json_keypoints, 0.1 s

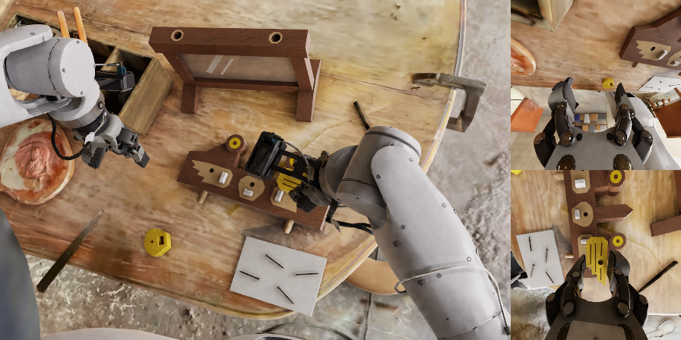R 397 11 66, 9 57 -82, 98 -17 -1, 39. L 363 317 121, -17 0 -99, 10 -99 -2, 71. Camera 179 -161 851, 26 30 -92, 27 -94 -23
{"right": {"points": [386.1, -57.8, 163.7, 367.6, 15.7, 66.0, 426.1, 5.4, 65.3]}, "left": {"points": [383.2, 316.1, 238.9, 367.6, 271.5, 119.6, 358.1, 361.8, 121.7]}}

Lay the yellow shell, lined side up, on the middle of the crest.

{"right": {"points": [369.1, -46.1, 159.1, 366.3, 24.0, 61.2, 386.2, 21.9, 61.1]}, "left": {"points": [358.5, 302.3, 229.6, 335.9, 259.5, 110.5, 339.2, 351.4, 112.4]}}
